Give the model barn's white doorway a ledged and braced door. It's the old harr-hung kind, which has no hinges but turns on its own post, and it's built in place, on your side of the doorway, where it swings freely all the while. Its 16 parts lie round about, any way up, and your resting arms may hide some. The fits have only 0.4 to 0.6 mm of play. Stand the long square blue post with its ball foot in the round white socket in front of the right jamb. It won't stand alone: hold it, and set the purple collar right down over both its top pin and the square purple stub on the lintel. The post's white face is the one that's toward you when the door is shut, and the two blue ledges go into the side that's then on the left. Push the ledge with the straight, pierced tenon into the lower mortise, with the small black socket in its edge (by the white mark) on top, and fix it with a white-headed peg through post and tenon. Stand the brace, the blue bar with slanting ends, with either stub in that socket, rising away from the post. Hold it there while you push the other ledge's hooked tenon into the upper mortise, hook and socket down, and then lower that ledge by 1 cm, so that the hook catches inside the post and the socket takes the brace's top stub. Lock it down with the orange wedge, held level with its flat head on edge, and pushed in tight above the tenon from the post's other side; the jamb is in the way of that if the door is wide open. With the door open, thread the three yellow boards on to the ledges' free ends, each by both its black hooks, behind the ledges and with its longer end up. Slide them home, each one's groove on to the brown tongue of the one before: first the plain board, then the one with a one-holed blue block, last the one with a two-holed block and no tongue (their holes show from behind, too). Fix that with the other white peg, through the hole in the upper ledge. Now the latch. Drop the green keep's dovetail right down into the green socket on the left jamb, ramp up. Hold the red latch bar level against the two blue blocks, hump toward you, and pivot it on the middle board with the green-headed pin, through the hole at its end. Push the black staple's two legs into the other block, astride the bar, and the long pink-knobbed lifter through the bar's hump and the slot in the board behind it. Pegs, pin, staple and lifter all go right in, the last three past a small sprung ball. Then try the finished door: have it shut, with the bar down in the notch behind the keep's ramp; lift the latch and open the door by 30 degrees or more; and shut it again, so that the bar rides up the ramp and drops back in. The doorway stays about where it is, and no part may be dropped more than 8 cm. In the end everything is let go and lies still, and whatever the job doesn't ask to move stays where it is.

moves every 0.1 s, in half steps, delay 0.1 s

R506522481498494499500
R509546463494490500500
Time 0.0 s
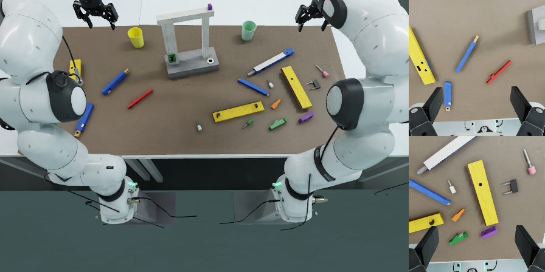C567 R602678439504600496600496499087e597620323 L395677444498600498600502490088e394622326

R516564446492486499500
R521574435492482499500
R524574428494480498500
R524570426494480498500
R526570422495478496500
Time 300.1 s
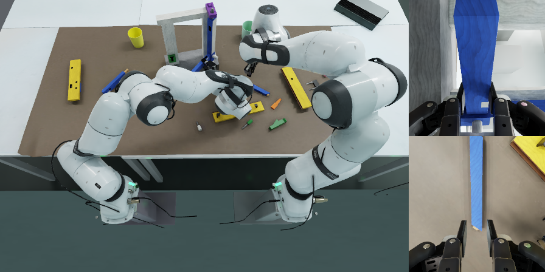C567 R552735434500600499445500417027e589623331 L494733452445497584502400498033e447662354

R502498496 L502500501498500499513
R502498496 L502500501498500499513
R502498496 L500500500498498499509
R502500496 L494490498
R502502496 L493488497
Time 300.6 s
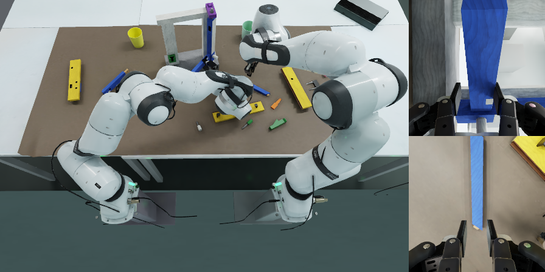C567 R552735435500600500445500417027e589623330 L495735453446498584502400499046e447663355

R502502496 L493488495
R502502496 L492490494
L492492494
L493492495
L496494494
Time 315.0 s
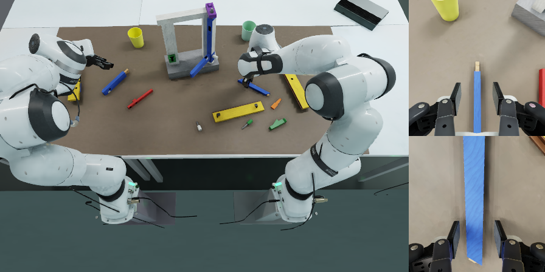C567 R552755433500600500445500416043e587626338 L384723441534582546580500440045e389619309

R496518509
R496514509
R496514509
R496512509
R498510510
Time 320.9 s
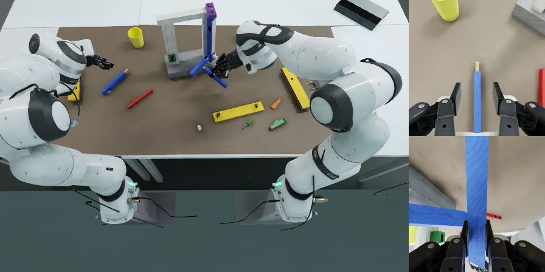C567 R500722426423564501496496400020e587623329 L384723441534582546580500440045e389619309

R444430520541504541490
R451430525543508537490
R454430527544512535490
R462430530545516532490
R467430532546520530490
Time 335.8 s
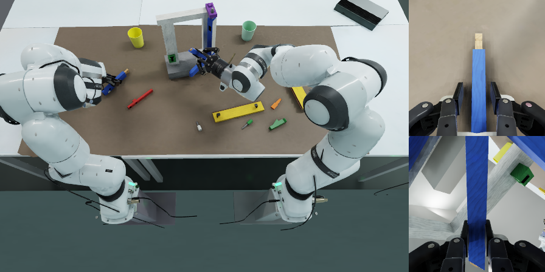C567 R485706443425500566448561441020e582624332 L384755441534582547580500440040e392624333

R503502503
R503502503
R503502503
R503502503
R503502503 L500500500499500502460
R503502503 L500500500499500502460
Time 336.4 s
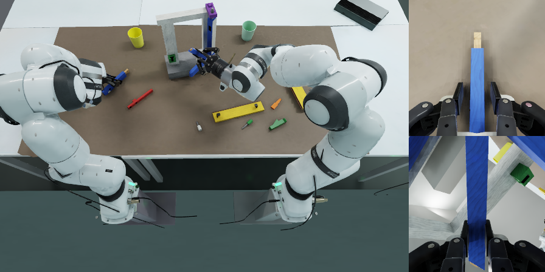C567 R485706443425500566448561441020e582624332 L384755441534582547580500441039e392624333

R503502503 L498500499499500502460
R503502503 L498500499499500502477
R503502503 L498500499499500502483
R503502503 L498500499499500502483
R503502503 L498500499499500502483
R503502503
R503502503
R503502503
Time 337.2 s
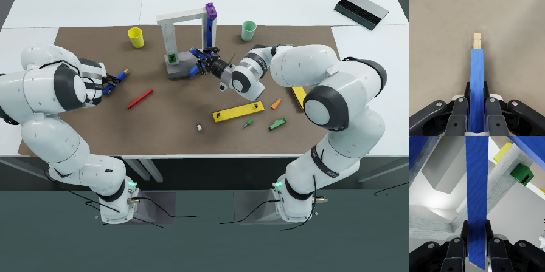C567 R485706443425500566448561441020e582624332 L384755441534582547581500441017e392624333

R503502503
R503502503
R503502503
R503502503
R503502503
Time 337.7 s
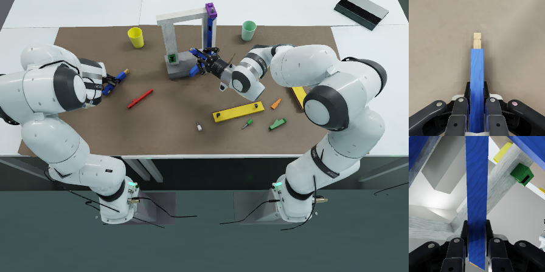C567 R485706443425500566448561441020e582624332 L384755441534582546581500441017e392624332

R503502503
R503502503
R503502503
R503502503
R503502503
R503502503
R503502503
R503502503
R503502503
L500472500
R503502503 L498444499
L498418499
L497400497
L487384479
R503502503 L476374464
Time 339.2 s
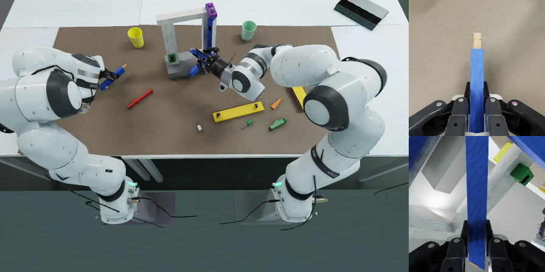C567 R485706443425500566448561441020e582624332 L384743442532583545580501441017e391621322

R503502503 L474364448502502494490
L476356438502504494490
R503502503 L510382450502502494490
R503502503 L543412464
R503502503 L574442479
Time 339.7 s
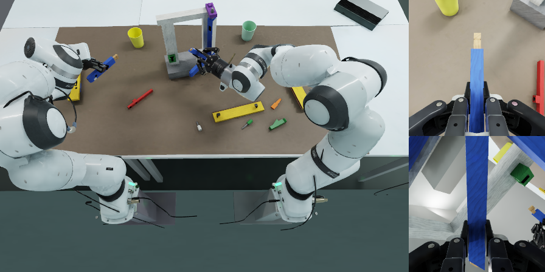C567 R485706443425500566448561441020e582624332 L383718435534582547580501440017e389619302

L558474490
L558480496498502499490
R503502503 L558480502
R503502503 L569474505
R503502503 L555476503
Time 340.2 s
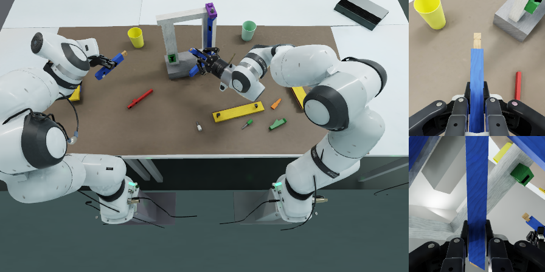C567 R485706443425500566448561441020e582624332 L397713434535582546579500439017e390620295

L560472506
L565468505500502500490
L578464506
L560470507
L563468511
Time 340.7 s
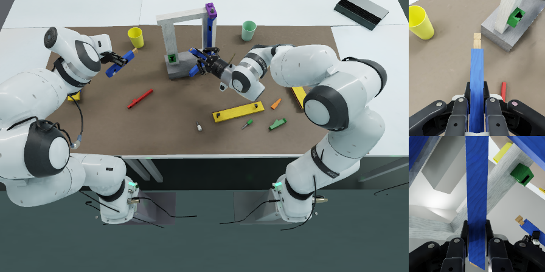C567 R485706443425500566448561441020e582624332 L411709433535582545579500438017e392620292

L566466512
R503502503 L580462516
L563466515
L567466517
L568464518
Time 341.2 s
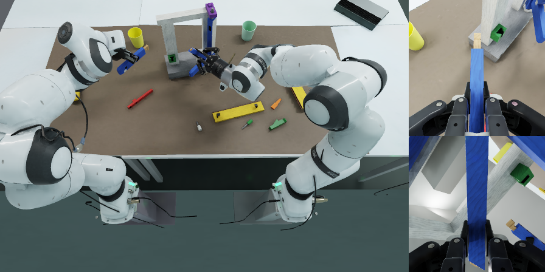C567 R485706443425500566448561441020e582624332 L423704433535582545579501438017e394620291

L581460519
L564468518
L568468518
L570468518499502497490
L582466521
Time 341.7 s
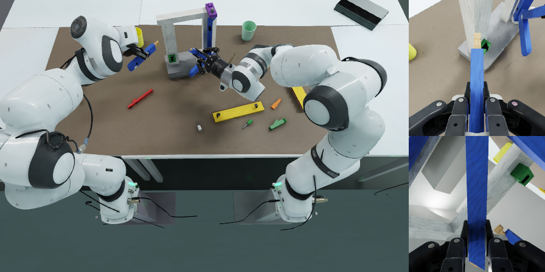C567 R485706443425500566448561441020e582624332 L436698433535582546579501439017e396621290

L567472521
L572474524
L576476525
L588474528496504498490
L573482528
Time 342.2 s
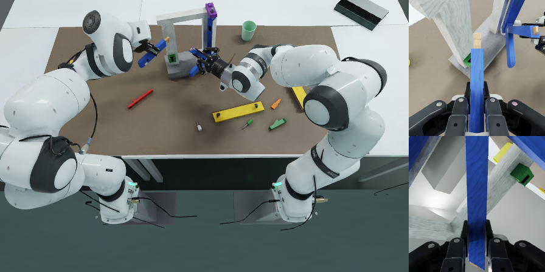C567 R485706443425500566448561441020e582624332 L449692433535581547579502438017e397621290

L576482531494504498490
L579482533494502498490
L593478532494502498490
L576484531493502497490
L578484532493504497490
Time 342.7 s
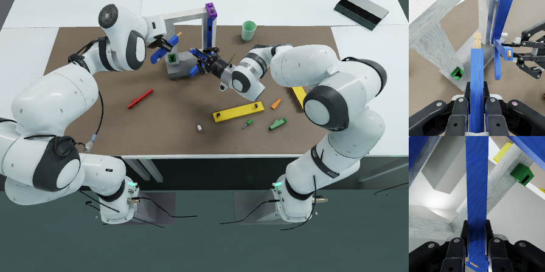C567 R485706443425500566448561441020e582624332 L463687433535581548578503438017e400620293

L579484533492504499490
L590478533492502499490
L573484533493502497490
L569498542493502497490
L558512548492502499490
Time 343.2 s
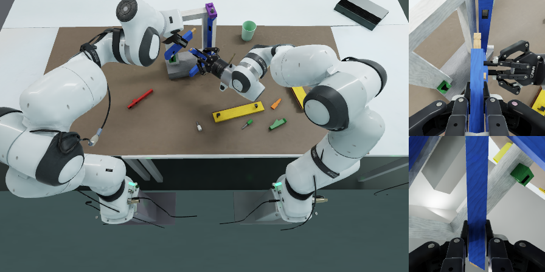C567 R485706443425500566448561441020e582624332 L477682433536581547578503437017e402620298

L557518552492502499490
L550516551493502497490
L539520553493500495490
L528522553495500496490
L521524550
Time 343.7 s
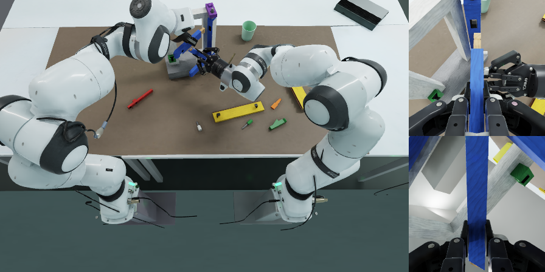C567 R485706443425500566448561441020e582624332 L484684436535581546577502436017e403620304

L518524546
L516522546
L516520546
L516520546
L515518543
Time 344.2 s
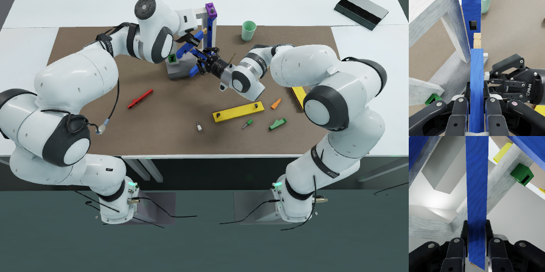C567 R485706443425500566448561441020e582624332 L486687438535581546577503436017e404620308

L512516540
L509512536
L507508535
L505506535
L505506535
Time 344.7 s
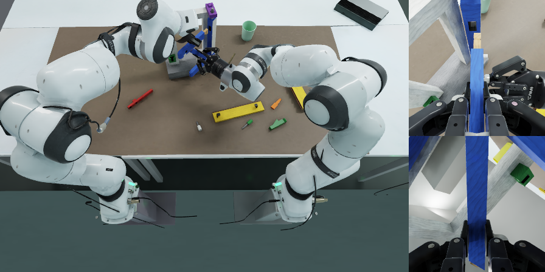C567 R485706443425500566448561441020e582624332 L487688440536581546577502436017e404620311

L505508530
L506510522
L504510510
L504504502
L500500494
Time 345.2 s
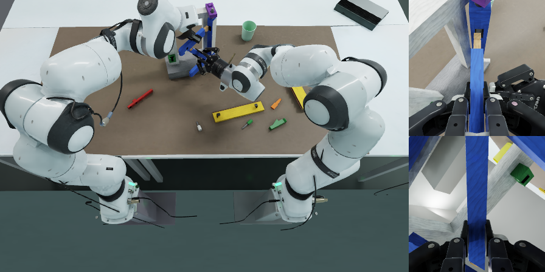C567 R485706443425500566448561441020e582624332 L488690444537582545577499437017e405620315

L497496492
L495496491
L492498492
L492498492
L492498492
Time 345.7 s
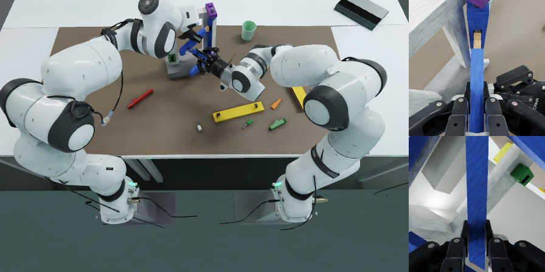C567 R485706443425500566448561441020e582624332 L489690444537582544577499436017e405620316

L492496492
L494498493
L493498495
L493502495
L494504498
L494506498
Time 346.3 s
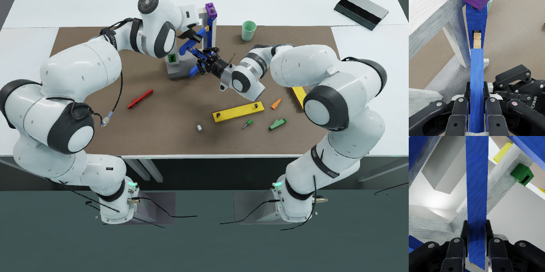C567 R485706443425500566448561441020e582624332 L488689444537582544577500436017e405620315

L494504498
L496502500
hold
hold
hold
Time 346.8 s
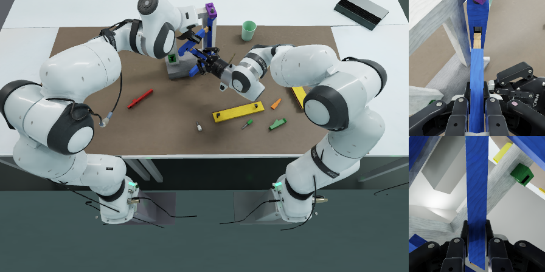C567 R485706443425500566448561441020e582624332 L487689443536582544577500436017e405620314

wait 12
L506504502
L508510506
L508510506
L512512507
L517516511497502501490
L517514511
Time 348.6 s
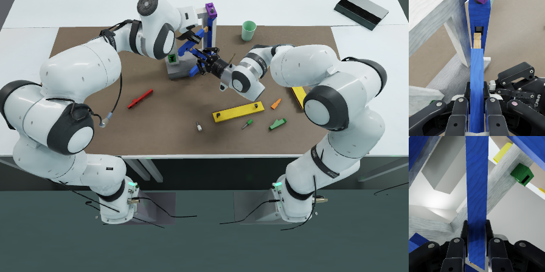C567 R485706443425500566448561441020e582624332 L487690443536582545577501437017e405620314

L518514514
L519514517
L521510517
L523508518
L523506518
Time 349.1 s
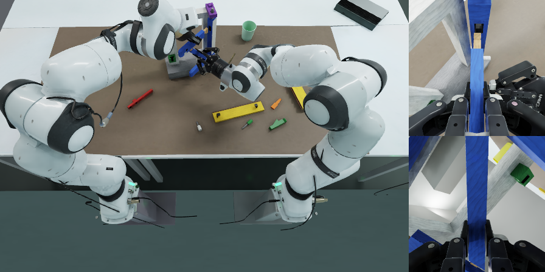C567 R485706443425500566448561441020e582624332 L487691443536582544577501436017e405620315

L523504518
L521502517
L521502517
L519502517
L514502514
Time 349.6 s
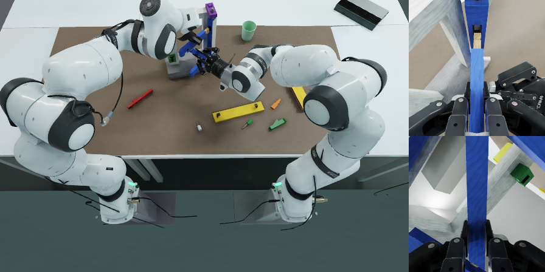C567 R485706443425500566448561441020e582624332 L489692445536582544576501435017e405621317

L509500510
L503498503
hold
L497498497
L497498497
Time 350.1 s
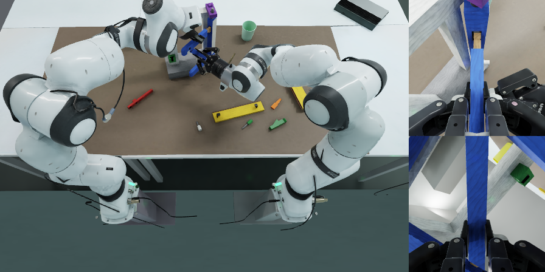C567 R485706443425500566448561441020e582624332 L490692446536582543577500436017e405621319

L497496497
L497498497
L497496497
L497496497
L497496497
L497498497
L497498497
L497498497
L497498497
L497498497
L497498497
L496496498
L496496498
L496496498
L496496498
L496496498
L496496498
L496498498
L496502498
L496502498
L496502498
L496502498
L496502498
L496502498
L496502498
L499504497
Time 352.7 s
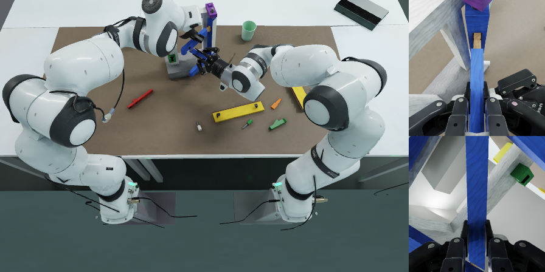C567 R485706443425500566448561441020e582624332 L490691446536582544577500436017e405621319

L499504497
L499504497
hold
L502502501
L503502503
L505502504
L508502508
L509502510
L511502511
L510502513
L510502513
L508502512
L508502512
L508502512
L508502512
L510502513
L508502512
